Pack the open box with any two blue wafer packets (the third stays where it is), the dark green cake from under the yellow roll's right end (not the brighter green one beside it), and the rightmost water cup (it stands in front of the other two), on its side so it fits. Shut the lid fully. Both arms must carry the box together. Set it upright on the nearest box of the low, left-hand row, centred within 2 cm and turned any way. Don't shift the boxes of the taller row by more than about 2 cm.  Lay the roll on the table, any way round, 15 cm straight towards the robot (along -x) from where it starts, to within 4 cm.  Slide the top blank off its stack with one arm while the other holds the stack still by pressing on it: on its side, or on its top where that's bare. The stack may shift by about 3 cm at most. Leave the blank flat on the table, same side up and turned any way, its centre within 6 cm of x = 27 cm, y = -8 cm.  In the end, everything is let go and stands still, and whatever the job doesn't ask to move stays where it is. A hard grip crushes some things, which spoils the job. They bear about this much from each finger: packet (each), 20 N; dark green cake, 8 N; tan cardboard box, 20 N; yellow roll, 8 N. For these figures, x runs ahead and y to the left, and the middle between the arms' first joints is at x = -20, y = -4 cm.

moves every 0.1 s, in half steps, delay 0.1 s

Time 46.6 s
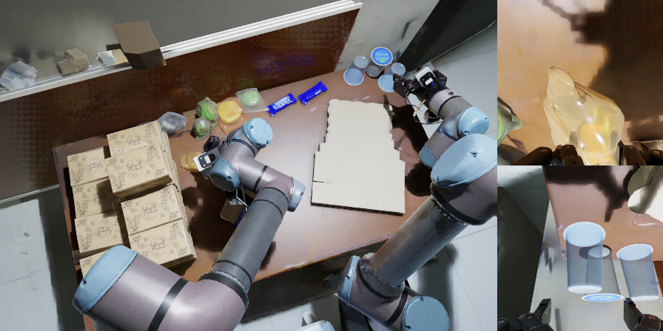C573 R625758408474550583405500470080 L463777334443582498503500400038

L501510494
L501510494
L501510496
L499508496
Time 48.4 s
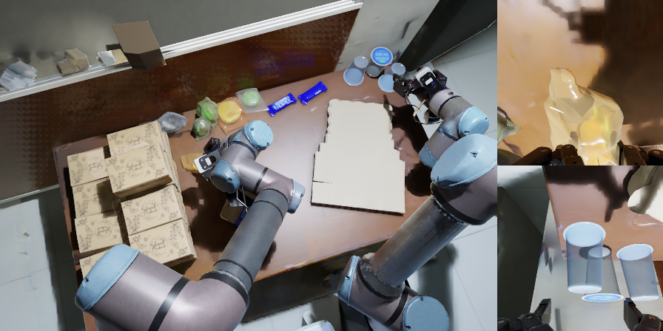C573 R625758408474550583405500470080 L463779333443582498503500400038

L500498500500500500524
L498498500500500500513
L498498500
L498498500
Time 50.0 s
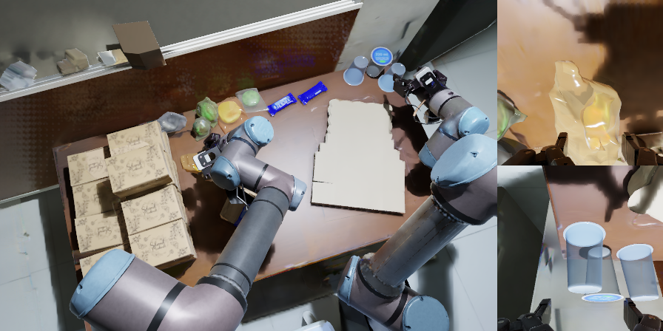C573 R625758408474550583405500470080 L463772334443582498503500400061

L507354539
L505388532
L503422523
L501456513
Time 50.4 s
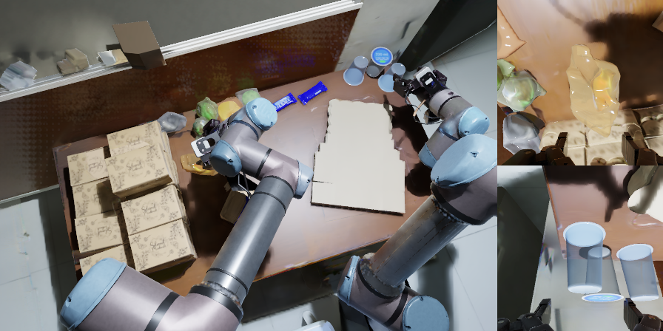C573 R625758408474550583405500470080 L464755338443582498503500400061

L501478506
L500490502
L500496500
hold
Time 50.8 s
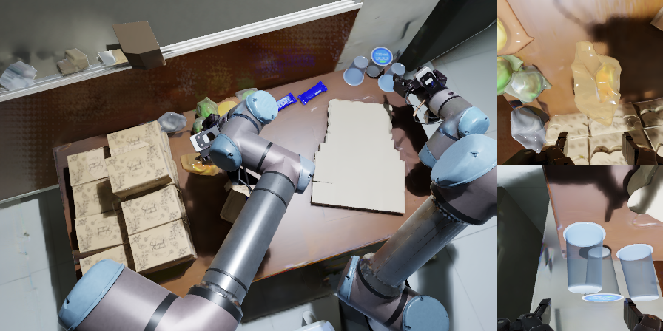C573 R625758408474550583405500470080 L464751339443582498503500400061

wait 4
L500502502498502500500
L501504502496506499500
L501504504492510498500
L500506508488516497500
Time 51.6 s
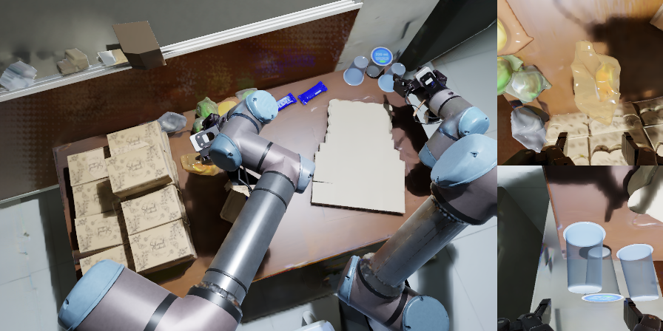C573 R625758408474550583405500470080 L464751339443582498502499400061

L502506511486522497500
L501508513482526496500
L503508515479532495500
L502508517477536495500
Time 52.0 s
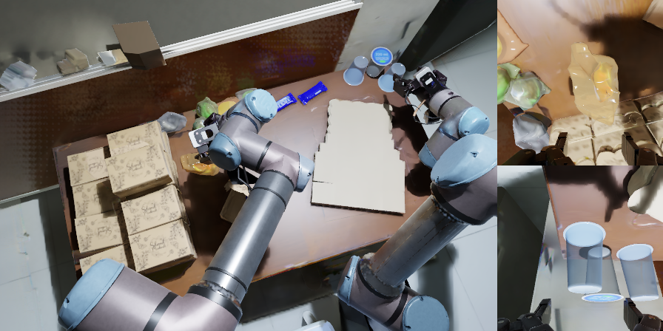C573 R625758408474550583405500470080 L464752340444583498494494400061

L504510519473540494500
L503510521471544493500
L503512523469548493500
L503512523467552492500
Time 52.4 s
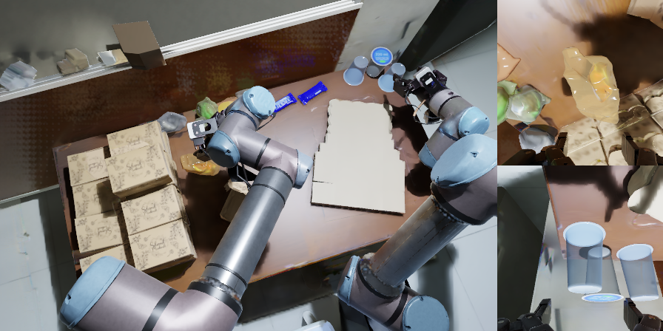C573 R625758408474550583405500470080 L465753342445584498477483404061

L502512525465556492500
L504514528463560491500
L504514528463562491500
L503514530461566491500
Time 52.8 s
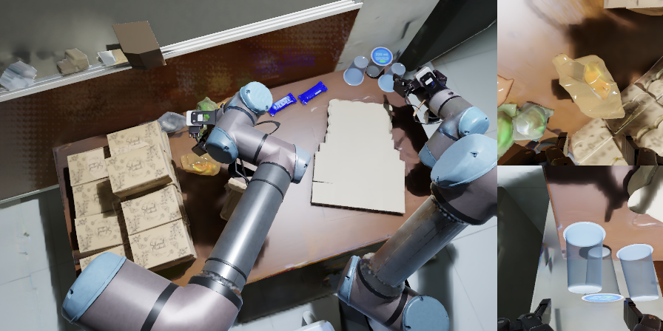C573 R625758408474550583405500470080 L465754344448585498456471415061

L503516530461568491500
L503516531462570489500
L503516531462572489500
L502516533462574489500
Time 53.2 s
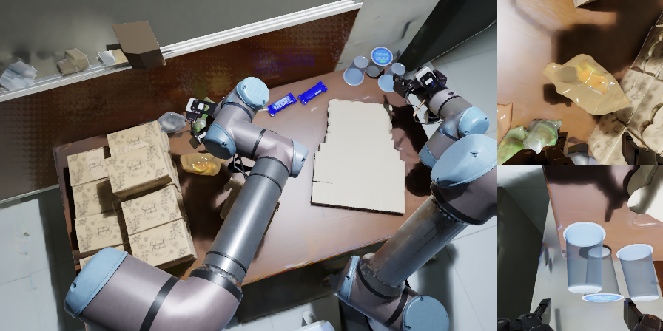C573 R625758408474550583405500470080 L465755348451587499433461436061

L502516533462574489500
L502516533462576489500
L500516533462578489500
L500516533461578491500
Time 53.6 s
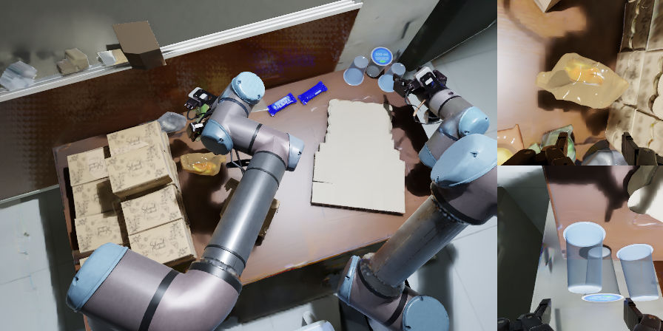C573 R625758408474550583405500470080 L466757352455589499416457467061

L500516533463578491500
L500516533465578492500
L500516533465578490500
L501514531467576490500
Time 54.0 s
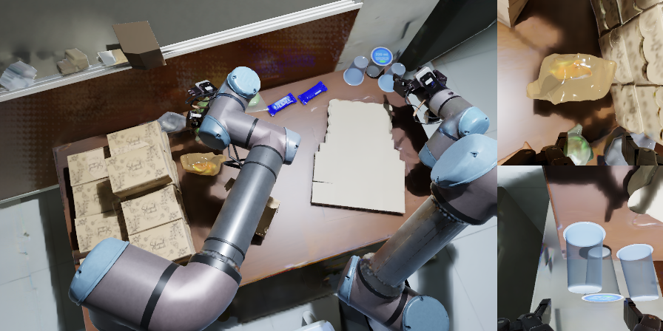C573 R625758408474550583405500470080 L466759355458591499409458503061

L501514531467576490500
L499514531469574491500
L499514531471572491500
L499514529473570492500
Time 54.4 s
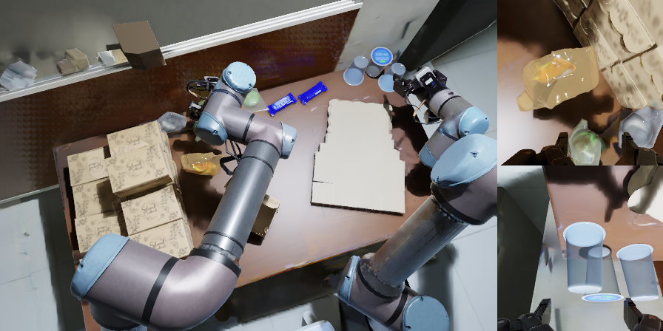C573 R625758408474550583405500470080 L466760359462592500414464536061

L499514529475568492500
L498512526477564493500
L498512524479562493500
L498512524481558493500
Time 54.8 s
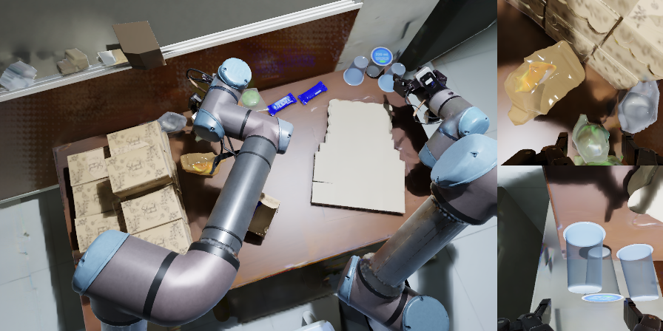C573 R625758408474550583405500470080 L465762362465594500427472563061

L499510522481554495500
L499510520482550496500
L498510518484544496500
L498508516486540497500
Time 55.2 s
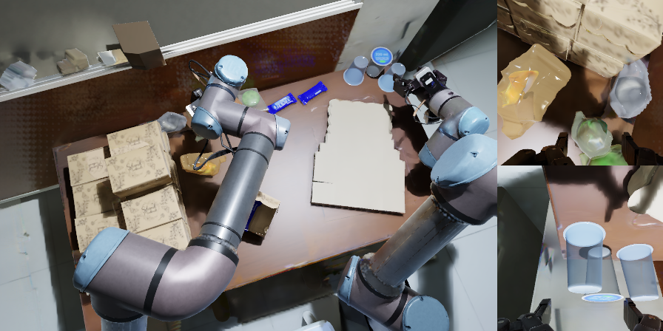C573 R625758408474550583405500470080 L465763365467594501443480580061

L499508514489534495500
L499506512491528496500
L500506510492522498500
L498506508496516499500
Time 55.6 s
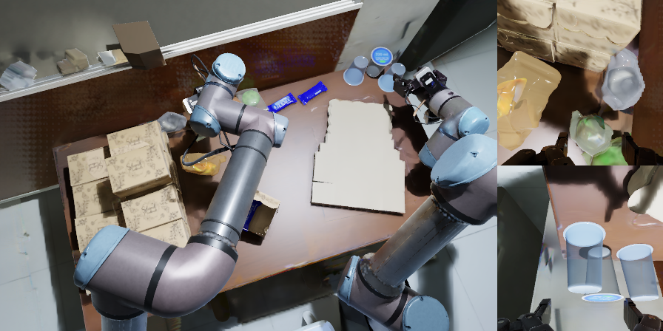C573 R625758408474550583405500470080 L465763366469595501456485588061

L499504506498510500500
L499504504
L500504502
L500504500
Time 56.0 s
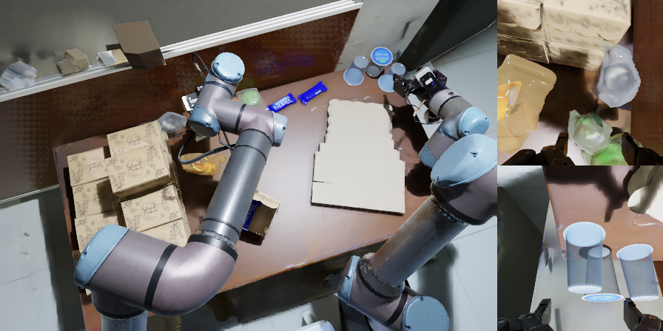C573 R625758408474550583405500470080 L465763367469595501461486591061

hold
hold
hold
hold
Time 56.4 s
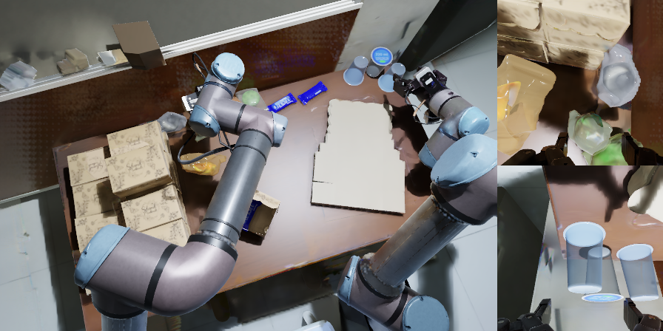C573 R625758408474550583405500470080 L465764367469595501461486591061

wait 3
L496510501
L494522501
L492530500
L492536500500498500500
L492536500
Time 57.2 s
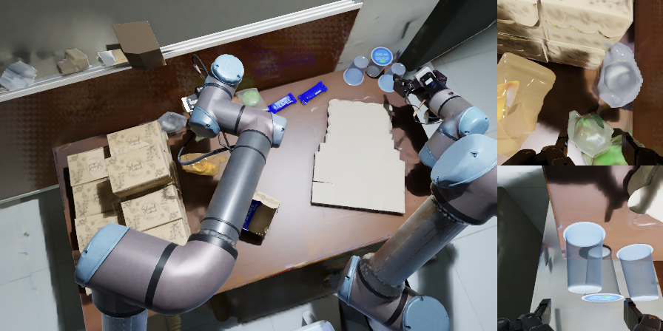C573 R625758408474550583405500470080 L465766367469595501461486591061

L492534500
L494530501
L494526501
L494524501
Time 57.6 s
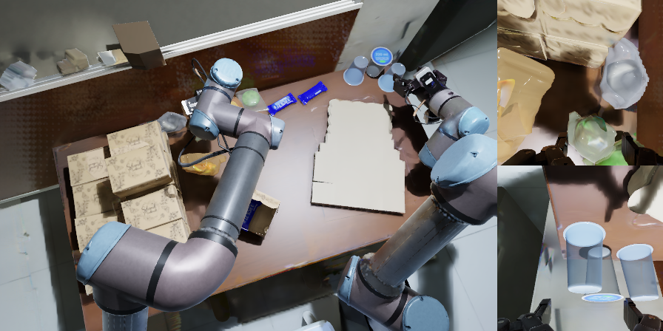C573 R625758408474550583405500470080 L464770367469595501460486591061

L494522501
L494520501
L494520501
L494518501
